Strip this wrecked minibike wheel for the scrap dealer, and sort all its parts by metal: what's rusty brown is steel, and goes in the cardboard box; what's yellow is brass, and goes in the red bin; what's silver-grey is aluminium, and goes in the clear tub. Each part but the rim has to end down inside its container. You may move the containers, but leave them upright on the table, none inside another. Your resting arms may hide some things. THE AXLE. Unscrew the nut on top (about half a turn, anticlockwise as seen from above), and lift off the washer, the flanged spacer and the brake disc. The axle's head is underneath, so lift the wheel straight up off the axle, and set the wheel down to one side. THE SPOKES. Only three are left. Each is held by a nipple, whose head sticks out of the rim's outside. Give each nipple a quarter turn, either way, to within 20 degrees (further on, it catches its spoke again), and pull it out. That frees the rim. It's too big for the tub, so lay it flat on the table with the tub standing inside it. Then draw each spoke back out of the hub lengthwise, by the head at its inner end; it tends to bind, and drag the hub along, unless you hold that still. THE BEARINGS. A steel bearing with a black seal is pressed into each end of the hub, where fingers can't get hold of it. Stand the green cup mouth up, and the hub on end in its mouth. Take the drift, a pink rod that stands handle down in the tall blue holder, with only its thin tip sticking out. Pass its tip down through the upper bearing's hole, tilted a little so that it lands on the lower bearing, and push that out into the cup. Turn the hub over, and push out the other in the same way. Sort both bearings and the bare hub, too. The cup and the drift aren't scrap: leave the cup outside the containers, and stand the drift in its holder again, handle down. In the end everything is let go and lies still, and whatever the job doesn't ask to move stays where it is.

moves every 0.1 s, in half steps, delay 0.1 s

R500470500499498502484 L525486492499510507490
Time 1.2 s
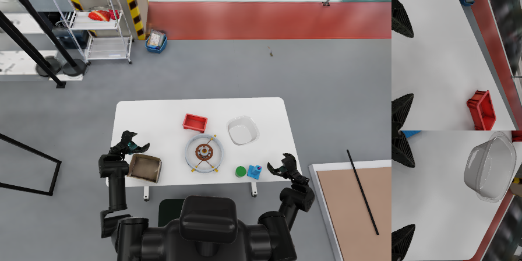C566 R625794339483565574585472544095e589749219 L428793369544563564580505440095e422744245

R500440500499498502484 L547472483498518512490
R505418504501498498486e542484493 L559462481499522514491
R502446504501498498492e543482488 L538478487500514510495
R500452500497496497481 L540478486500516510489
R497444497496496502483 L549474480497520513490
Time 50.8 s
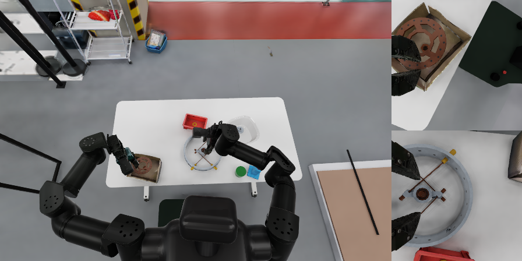C566 R518784349472596499498500600060e593716295 L419783316510598481413499451015e387695258

hold
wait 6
R498528496 L500518500
R496550492 L500534500
R496548486 L500532497
R496540489 L500530497
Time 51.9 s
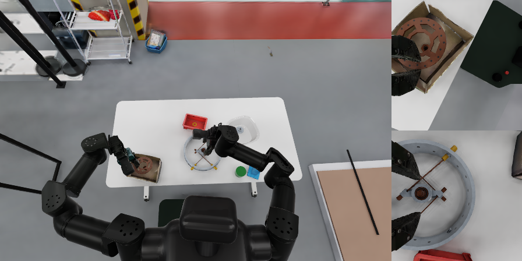C566 R518791348472596499498500600060e593718294 L419787317510598482413500451015e388697259

R497536497 L498530499
R498536496 L500530497
R497524495 L500520497
R497514495 L500518497
R497508495 L498518499
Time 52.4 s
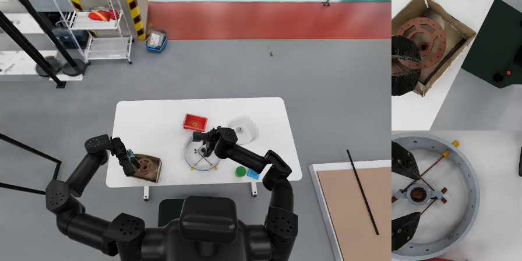C566 R518796348472596500498500600060e592720292 L419792317510598482413500451015e389699260

R498504496 L500518497
R498504496 L500518497
R497504497 L498518496
R497504497 L498518496
R497504497 L500512497
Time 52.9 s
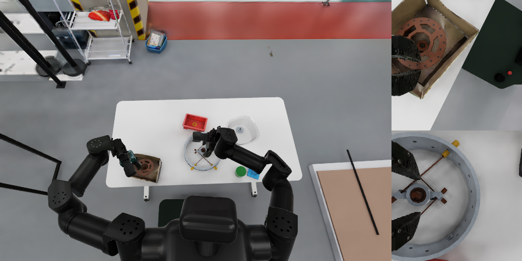C566 R518796348472596499498500600060e591721292 L419796317510598482413500451015e389700261

R498502499500500500460 L500506497
R498500499500500500460
R500500500500500500460
R500500500500500500460
R500500500500500500460
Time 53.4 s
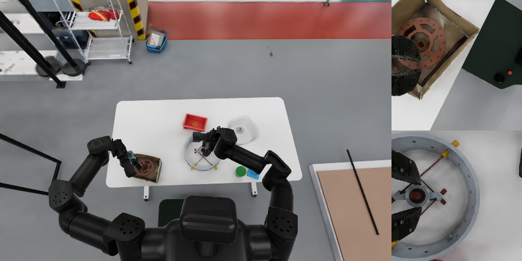C566 R518797348472596499498500600042e591721292 L419797317510598482413500451015e390701261

R500500500500500500460
L499500502500500500514
L499500502500500500509
L502500501500500500507
hold
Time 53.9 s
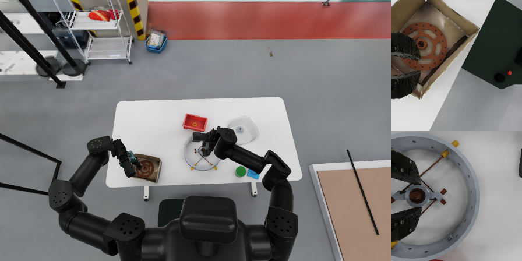C566 R518797348472596499498500600042e591721292 L419797317510598481413500451022e390701261

hold
hold
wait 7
R500472500 L500462500
R500446500 L500424500
R498426506 L523426516499492492500
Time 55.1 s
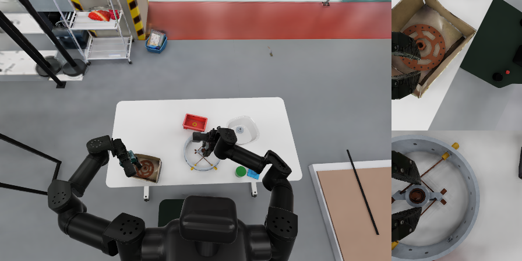C566 R518794347473596498498501600042e592720293 L420792316510598480413499451022e389700261

R499422507 L550448524494486485500
R498426509 L567478525489484481500
R500432510 L570498528488482480500
R498446509 L557508522488484486500
R502450507503494503490 L556508519488484486505
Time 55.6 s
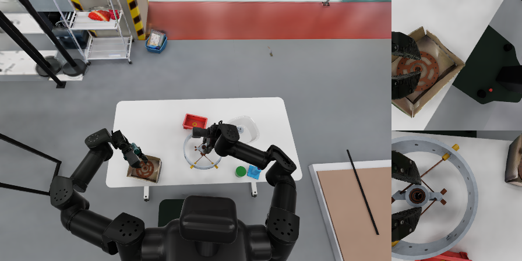C566 R518778347473596498498501600042e594713296 L435784322527593475421507439022e392701265

R506452502502488501490 L564506523488482483505
R510458503503488500490 L556508519490484484500
R513474500503480500490 L556510519490484484500
R518490494502472501490 L562510522487482482500
R519496495502476501490 L559510519488484483500
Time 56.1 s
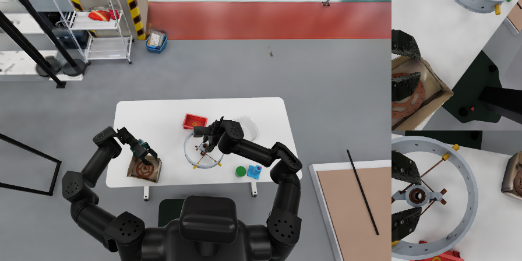C566 R520772346473596495484501599042e598709297 L448785327543586472431511429027e397706271

R522496498502476501490 L557510518490484484500
R521496493502472501490 L564508523488480483500
R522496498501476498490 L558508521490484484500
R521494496501476498490 L558508521488484483506
R521492496503472500490e515494494 L562508524487480482506
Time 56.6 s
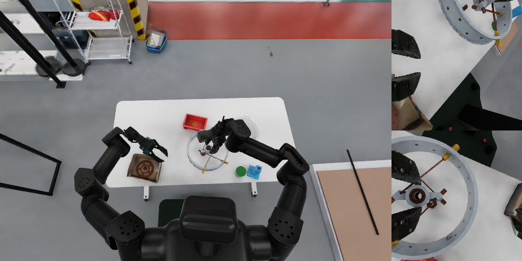C566 R524773343474596488461501592042e603707295 L464786332559576471443513418028e404712276

R521494496502476501490 L558510521490484484505
R520496498502478501490 L558510521490484484500
R521494493500474500490 L564508523487480482500
R519494495500476500490 L559508519488484483500
R518492497502476501490 L558510521490484484500e540534504
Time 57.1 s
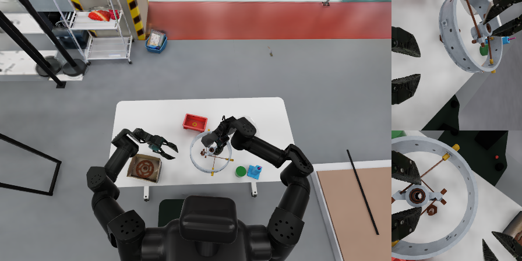C566 R529773340478596483440501580042e606706294 L479788338573563474458511410033e413719279

R521494493500472500490 L564510526488480483500e543536504
R519494495501476498490 L559510519488482483500
R520492498503476500490e506478505 L556508519488484483506
R521492496502472501490e508476506 L561508526488482483506
R521492499500476500490 L558508521490482484500
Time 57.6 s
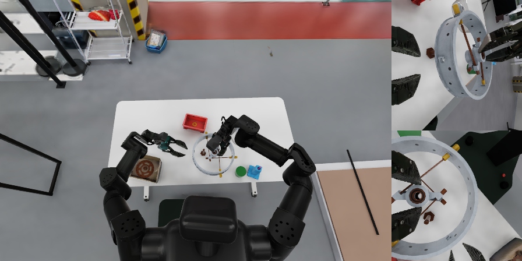C566 R533773337483596477421500561042e608703294 L496789344586547481475506403037e424726282

R520494498501476498490 L558508521488482483500
R517492495502472501490 L561510523487482482500
R515492497502476501490 L558510521488484483500
R519492495502472501490 L530506511493490492500
R520494491502464501490e496474512 L505504504
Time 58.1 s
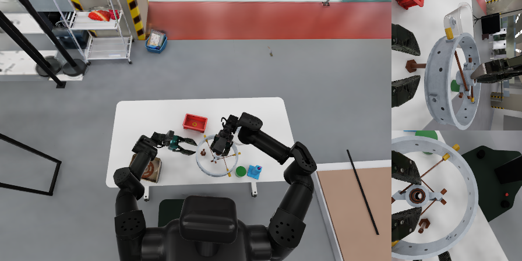C566 R538773335488596474410500543042e608701295 L509791349593535488487500401038e435730283

R523494490500462500490e493472515
R526492493501462498490 L497504500
R525492492503462500490 L497504500
R522492489502462501490 L497504500
R512494497502478501490e493474512 L497504500
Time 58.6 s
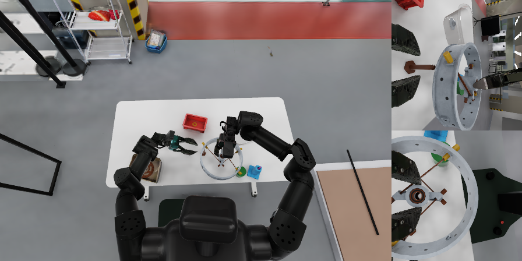C566 R544773330498596472400500509042e606698297 L510791349593534488488500401038e435730283

R508494499500480500490e492470514
R517490498501474498490
R514494496502476501490
R507494501502488501490
R507494501503488500490e494474511
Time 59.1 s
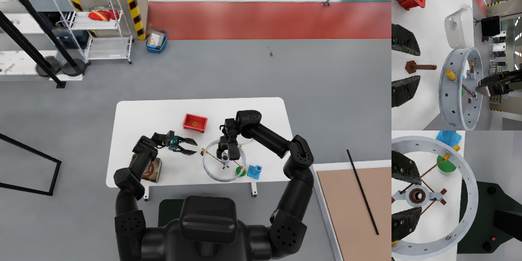C566 R548773328503596472401500489042e604694299 L509791349593534489488500401038e435730283

R508494499502482501490e491468511
R514492498501478498490
R513494500501482498490
R504494501502490501490
R501494506
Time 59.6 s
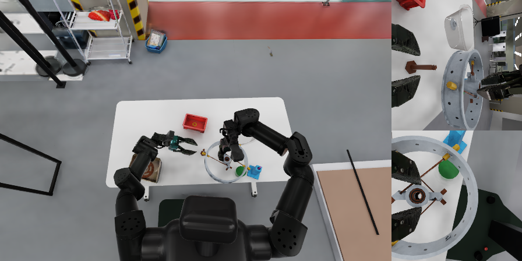C566 R550773327507596472403500474042e603691301 L509791349593534489488500401038e435730283

R499494504
R499494504
R499494504e497488503
R498494506e497488503
R502494504
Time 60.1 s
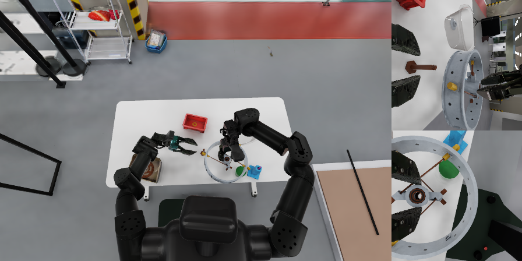C566 R550772327507596473403499474042e603690301 L509791349593534489488500401038e435730283

hold
hold
hold
hold
hold
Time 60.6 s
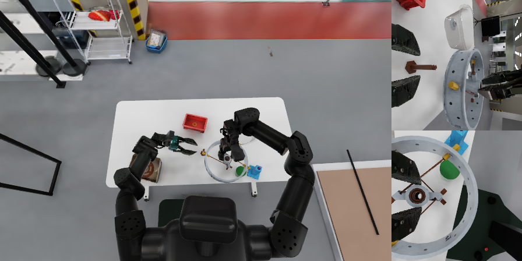C566 R550772327507596473404500474042e603689301 L509791349593534489488500401038e435731283

hold
L517504495
L532508492
L537508486
L527506488
L521504493
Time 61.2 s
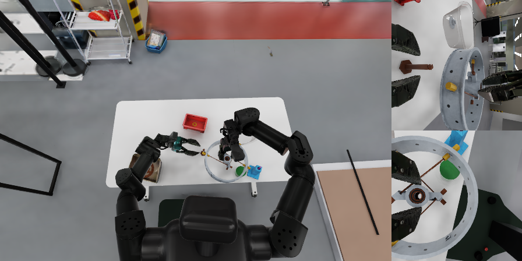C566 R550772327507596473403500474042e603689301 L515792348593534489489500401038e436731282

L519504495
L519504495
L517504495
L515504497
L515504497
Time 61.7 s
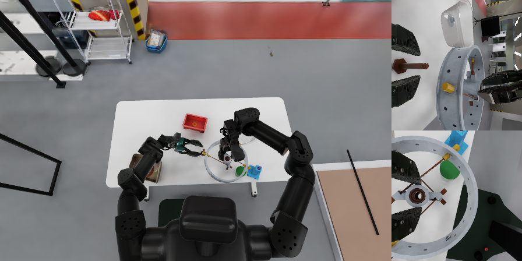C566 R550772327507596473403500474042e603689301 L519793347593534489488500401038e438732282

L510504498
L504504498500500500462
L501502498500500500462
L501502498500500500471
L501500498500500500489
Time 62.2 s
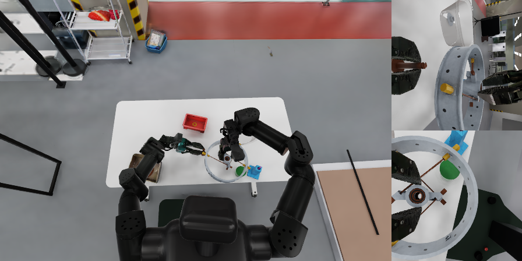C566 R550772327507596473403500474042e603689301 L520794347593534489488500401012e439732282

L501500498500500500489
L500500500500500500489
hold
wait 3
L493472499500500503490
L484442497502498507490
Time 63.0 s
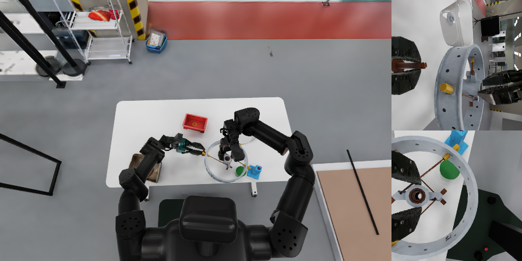C566 R550772327507596473403500474042e603689301 L520793347593535489489499401012e435731281

L488450496
L469474488506496512490
Re493484505 L446486487508488522490
Re493482505 L443484488509492520490
R503500505 L445484482507492521490
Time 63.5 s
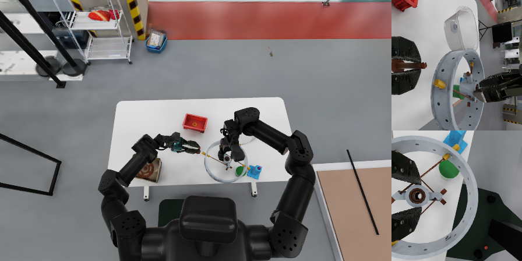C566 R550772327507596473403499474042e603688301 L510785346588547498495504400012e416726275

L440486482508488525490
L447486486509492520490
L448486484509492520490
L440486485508488525490
L449486487507492521490e462474467
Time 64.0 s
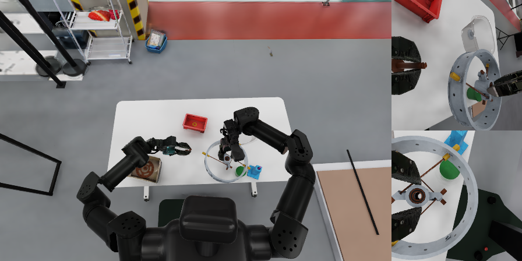C566 R550772327507596473403499474042e601687302 L497783344577563509504510401012e402718268

R471502507 L456484491509494517490e471480472
R442506515 L453488488508492519490
R423510516 L446490487508490522490
R453508508 L468492492506494512490
R459522506 L463492491507494513490
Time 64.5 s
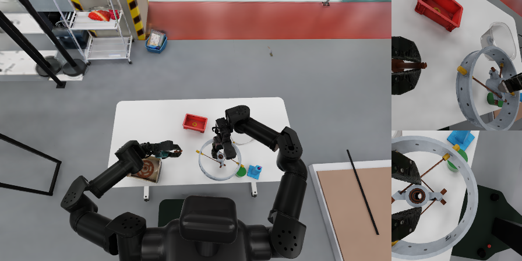C566 R540773330507596474404500473042e593689305 L484781341564574519509517402012e394710261

R453540511 L446494490508490522490
R451540507 L449492487508490522490
R473550502 L448492489511490522490
R494566501 L436494487510488526490
R499558494 L449498487507492521490
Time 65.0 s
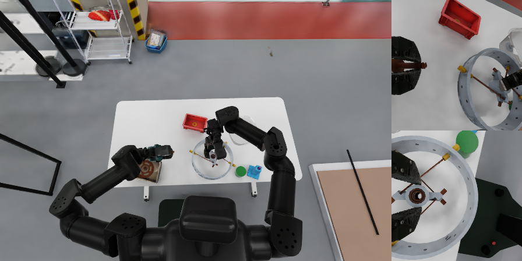C566 R532785333507596474404500474042e582695307 L468780339544584532516528405012e389704256

R498548493 L453498488508492519490
R497548497 L438500488510488526490
R498542496 L452502487507492521490
R498530496 L454504487508492519490
R497526497 L438504488510488526490
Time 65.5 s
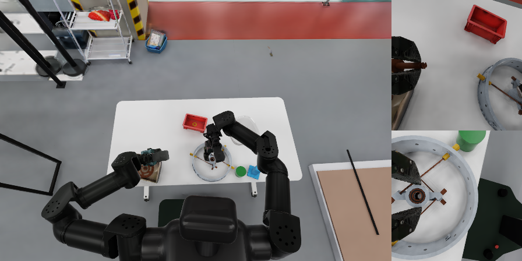C566 R532794332507596474404500474042e578700306 L456780337526588540518536409012e386700253

R500524497 L451506484507490521490
R499514494 L457506486506492518490
R501506496 L449506487507490521490
R500504497 L453506485507492521490
R500504497e498512496 L479504491504496511490
